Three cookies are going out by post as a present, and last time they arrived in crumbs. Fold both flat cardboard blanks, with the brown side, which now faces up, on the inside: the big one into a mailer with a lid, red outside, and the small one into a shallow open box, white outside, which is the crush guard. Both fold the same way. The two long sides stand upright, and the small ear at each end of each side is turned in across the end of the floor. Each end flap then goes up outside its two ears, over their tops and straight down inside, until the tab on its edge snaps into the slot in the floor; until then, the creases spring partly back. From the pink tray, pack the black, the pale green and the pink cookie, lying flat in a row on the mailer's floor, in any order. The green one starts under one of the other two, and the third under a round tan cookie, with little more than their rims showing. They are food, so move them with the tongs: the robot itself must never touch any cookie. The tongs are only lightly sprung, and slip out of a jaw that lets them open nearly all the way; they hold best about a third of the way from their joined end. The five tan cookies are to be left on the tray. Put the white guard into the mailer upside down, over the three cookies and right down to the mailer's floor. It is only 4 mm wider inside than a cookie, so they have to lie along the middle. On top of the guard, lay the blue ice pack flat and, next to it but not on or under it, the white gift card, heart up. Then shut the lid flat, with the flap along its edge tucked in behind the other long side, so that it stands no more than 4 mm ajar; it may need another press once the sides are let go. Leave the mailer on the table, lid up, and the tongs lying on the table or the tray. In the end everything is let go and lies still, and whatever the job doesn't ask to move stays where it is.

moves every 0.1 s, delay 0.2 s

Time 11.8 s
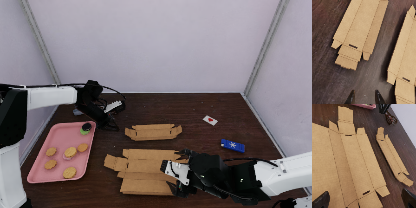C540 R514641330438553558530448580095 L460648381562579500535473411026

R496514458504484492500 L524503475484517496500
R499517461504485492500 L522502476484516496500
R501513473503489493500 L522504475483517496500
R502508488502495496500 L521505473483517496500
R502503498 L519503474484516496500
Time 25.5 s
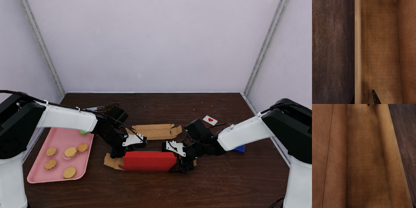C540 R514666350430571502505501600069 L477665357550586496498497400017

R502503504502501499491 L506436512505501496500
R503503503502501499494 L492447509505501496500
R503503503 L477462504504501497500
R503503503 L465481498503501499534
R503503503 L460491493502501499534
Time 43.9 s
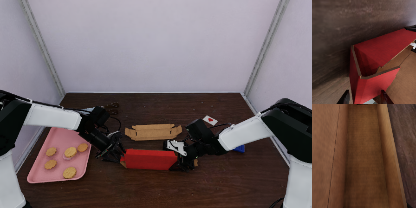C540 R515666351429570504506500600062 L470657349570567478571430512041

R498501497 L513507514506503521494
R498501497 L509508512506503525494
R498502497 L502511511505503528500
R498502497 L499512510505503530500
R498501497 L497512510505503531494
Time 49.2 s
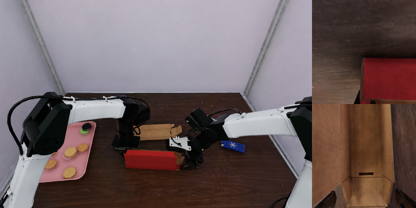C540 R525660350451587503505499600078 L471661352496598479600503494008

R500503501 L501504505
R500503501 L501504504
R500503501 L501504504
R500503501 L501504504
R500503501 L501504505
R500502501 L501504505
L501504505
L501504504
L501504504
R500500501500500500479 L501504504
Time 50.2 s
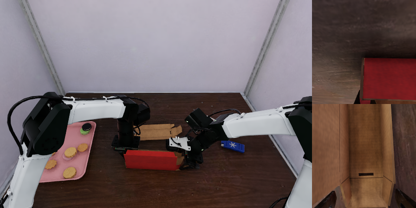C540 R525660350451587503505500600078 L471661352496598479600503494008

R500500501500500500479 L501504505
R499500501500500500465 L501504505
R499501500500500500478 L501504505
R498500499500500500468 L501504504
R497500499500500500481 L501504504
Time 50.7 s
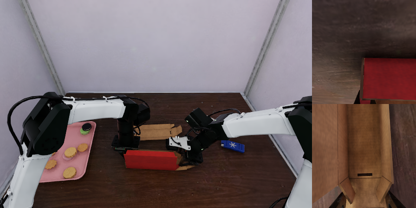C540 R525660351451587503506500600044 L471661352496598479600503495008

R497500499500500500488 L501504504
R497500499 L501504504
R501494499501499500511 L501504504
R504487499501499500511 L501504504
R510478498497504501508 L501504504
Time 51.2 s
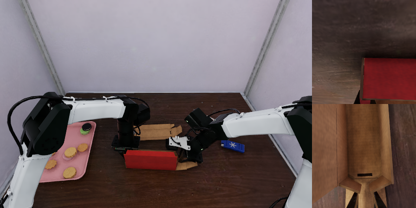C540 R525661351451587503507500600021 L471661352496598479600503495008

R515470497493509501500 L501504504
R518470496489515501500 L502504504
R518472494485518502500 L502504503
R518482491482520502500 L502504503
R520489489480521502500 L502504504
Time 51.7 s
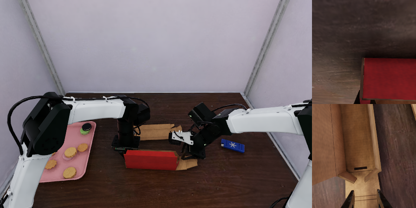C540 R528655353450587504516504599029 L471661352496598479600503495008

R520492489480522502496 L501504504
R519492488480522503500 L501504504
R520494487480522503484 L502504504
R521498485479522502486 L502504504
R522502483478522502491 L502504503
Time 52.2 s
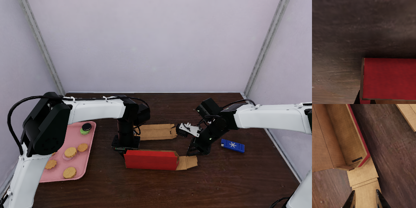C540 R534652354449586501541523588024 L471661352496598479600503495008

R522503482478522501500 L501504504
R522504481478522502500 L501504504
R521503482478522502500 L501504504
R520504482478522502500 L502504503
R519505483478522502500 L502504503
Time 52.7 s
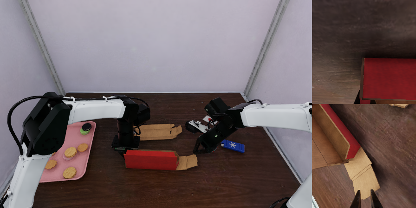C540 R541652354447584498562541567013 L471661352496598479600503495008

R518507483478522503500 L502504503
R517509482478522503500 L501504504
R513512483478522503500 L501504504
R508513485479522503500 L501504504
R504513487481521503500 L502504503
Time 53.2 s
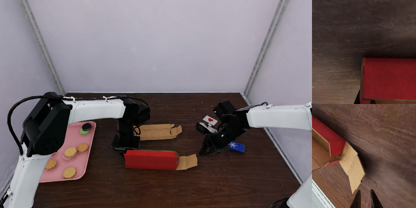C540 R547655353444583495576554537013 L471662352496598479600503495008

R502514488483519503500 L502504503
R502515489484517503500 L502504503
R501515489485515502500 L501504504
R502516490485514502500 L501504504
R502516489485513502500 L501504504
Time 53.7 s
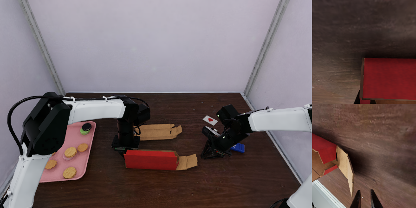C540 R548658352440580496580560508013 L471662352496598479600503495008

R502514489487511502500 L502504503
R502511488490508501500 L502504503
R502508488493504501500 L502504503
R502507488494502501500 L501504504
R502506487495500500500 L501504504
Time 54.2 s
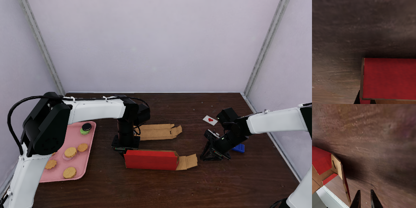C540 R548661352438579496579561491013 L471662352496598479600503495008

R503507486495500500500 L501504504
R503506488495500500500 L502504503
R502504491497500500500 L502504503
R501501496 L502504503
R501500498 L501504504
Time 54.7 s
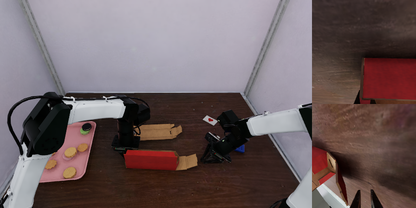C540 R549663350438578494578561487013 L471662352496598479600503495008

L501504504
L501504504
L502504503
R486499501500500504500 L502504503
R472499501500500508500 L502504503
R463492502501500512515 L501504503
R459486501501500514515 L501504504
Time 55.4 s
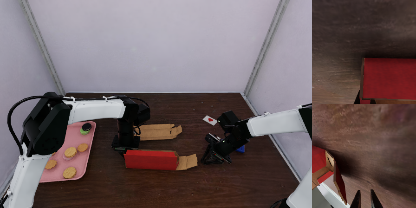C540 R547663350436577494577562485013 L471662352496598479600503495008

R460482502501500511525 L501504504
R460480504502500507515 L501504503
R459481504502500505510 L502504503
R457480508503500504500 L502504503
R459483513504501503500 L502504503
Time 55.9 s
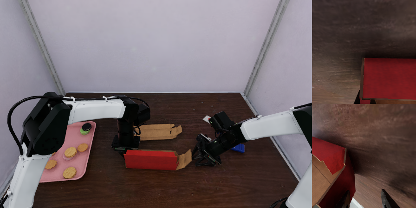C540 R536661348430571491571569484041 L471662352496598479600503495008

R461489515505502502500 L501504503
R465496514505502501500 L501504504
R468500514505502501500 L501504504
R476500514505502501500 L502504503
R482501514506501493500 L502504503
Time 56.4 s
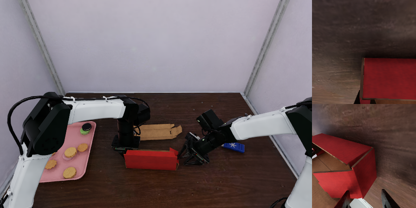C540 R524658347428569489569570484042 L471662352496598479600503495008

R486502513506500485500 L502504503
R488503512505498479494 L501504503
R494506508504498474494 L501504503
R501509505503497471500 L501504504501501496492
R502509505504495470500 L501504504501501493492
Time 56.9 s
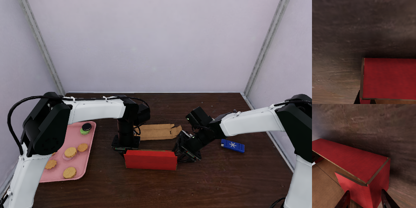C540 R519658350436576489576563484039 L471662352495598479600503495008

R504509504504494470494 L502504503501501493492
R505509504504494471494 L502504503501501494492
R505508503504494471490 L502504503500501494492
R504508503504493471494 L502504503500501495492
R504507503504493471500 L502504503500501495492
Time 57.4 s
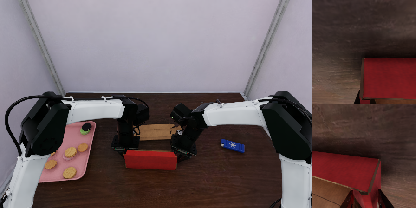C540 R519660350464592485593534486031 L471661352496598480600502495008

R504505502504493473500 L502504503500501495492
R504504502504495480500 L502504503500501495492
R504503502504496487500 L502504503500501495492
R504501502504497493500 L502504503500501495492
R502501503504498495500 L502504503500501495492
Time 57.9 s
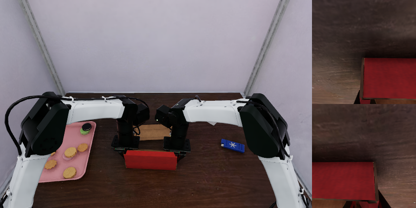C540 R519663350492598482599507492027 L471661352497598480600502495008

R503500503504498495488 L502504503500501495492
R505500503504498495488 L502504503500501495492
R505500503504499497478 L502504503500501495492
R502499503503499499485 L502504503500501495492
R501500504503499499493 L502504503500501495492
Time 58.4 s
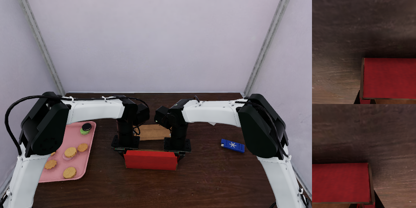C540 R521663350496598483600503493012 L471661352497598480600502495008

R500500504503499500493 L502504503500500495492
R500499504503499500493 L502504503500500495492
R499499504503499500493 L502504503500500495492
R499499504503499500493 L502504502500500495492
R500499504503499500493 L502504503500500495492
R500499504503499500493 L502504503500500495492
R500500504503499500493 L502504503500500495492
R500500504503499500493 L502504503500500495492
R500500504 L502504503500500495492
R500499504 L502504503500500495492
R500499504 L502504502500500495492
R500499503 L502504503500500495492
R499499503 L502504503500500495492
R499499503 L502504503500500495492
R500500503 L502504503500500495492
R500500503 L502504503500500495492
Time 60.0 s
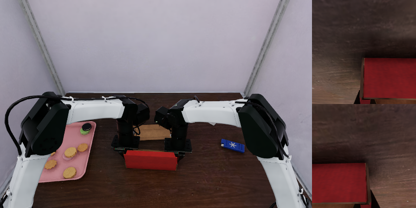C540 R521663350497599483600502494008 L471661352497598480600502494008

R499500503 L502504503500500495492
R499500503 L502504503500500495492
R499499503 L502504502500500495492
R499500503 L502504502500500495492
R499500503 L502504503500500495492
R499500502 L502504503500500495492
R499500502 L502504502500500495492
R499500502 L502504502500500495514
R499500502 L502504502500500495514
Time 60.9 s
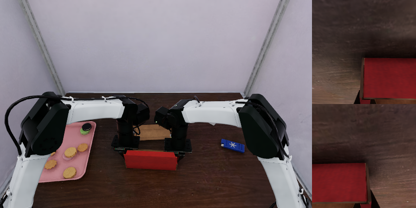C540 R521663350497599484600502494008 L471661352497598480600502494008

L502504502500500495513
R499500498 L498500498497500497500
R499500495497501501494 L494483496497499496500
R499500495496501501494 L494466495497498495500
R499500495496501501494 L494462494498498495500
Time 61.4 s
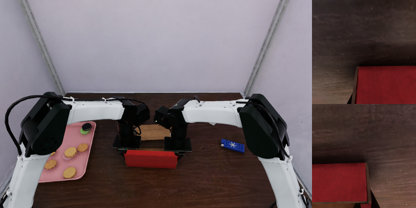C540 R522663352498599488600501495008 L473664355500599484600499494021

R499501495496501501494 L501457490495498492500
R499500494497501501494 L508456487492498489500
R499500494497501501494 L513457484489498486500
R499500495497501501494 L516457483487498485500
R499500495497501501494 L513462469489499487500
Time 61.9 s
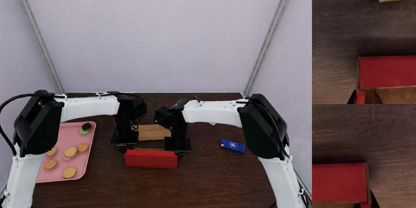C540 R521663352498599488600501495008 L473658355507598481600493498021

R499500495497501500494 L512466455492500489500
R500500495 L511471455494501490500
R501501496 L511474448495500492500
R502501497 L510479449497500493500
L506486454495499496500
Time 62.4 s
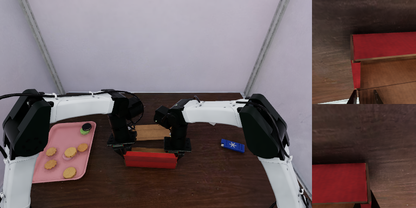C540 R521663351497599487600502495008 L473652348514596475599485499022

R500501502 L506485462495499496500
R500501506501503500494 L508485475495499496500
R499501507502503501494 L506486495496500496500
R499501507502503501494 L505485511497503495500
R498501506501503501494 L505484525499504494500
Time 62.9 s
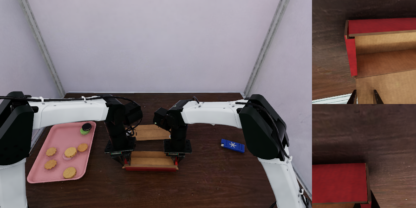C540 R521662348499599484600501497008 L474651340516596476599484500022

R498501505 L499486534502508493500
L493488536506511492500
R499500494499495499494 L489488533508513492500
R501500492498495499494 L483488533510515491500
R501500492498495499494 L479489535512516492500
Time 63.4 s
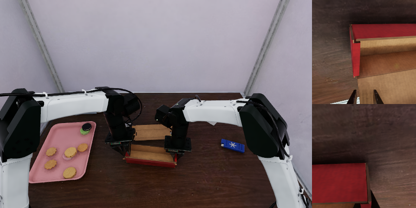C540 R521663353495599487599503489008 L472649351519596479598480495022

R502500492498495499494 L477489534513515492500
R495497489498491498494 L474488534514516492500
R488495486499488498494 L472488533514516493500
R484493485499487498494 L472487530514516493500
R483494483499486498494 L471486530515516493500
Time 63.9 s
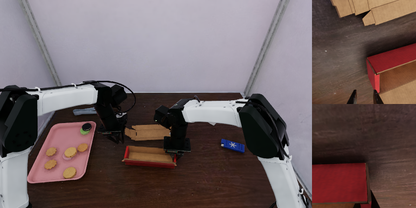C540 R519662351496599487600504494008 L463649365525596488594473479022

R484496484499486497494 L472486530515517493500
R486498487499487497494 L474484528515517493500
R486503487499487496494 L474482530516517492506
R488505488499487496494 L476482530516517491506
R490506490500487496494 L480482528515516490500
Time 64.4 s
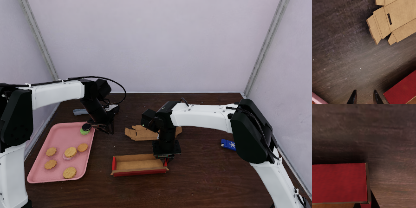C540 R509661346497599486599504512008 L451650378529596497588472463023

R496505493500490496494 L489482520512514491500
R502502497500494497494 L494483517510513492507
R506502499500497497494 L497484515509512493507
R507502500500499497494 L497484516508510493505
R507502500500499497494 L496486517508508493500
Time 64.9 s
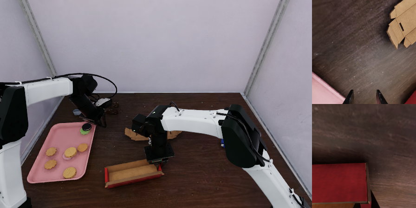C540 R504663343500599486597504524008 L441649387534594505581473448031

R507502500500499497494 L498488515506507493500
R507502500500500497494 L501489512505507493500
R507502500500500497494 L502488511505507494500
R506502500 L502488510505506494500
R505502500 L501488510505505494500
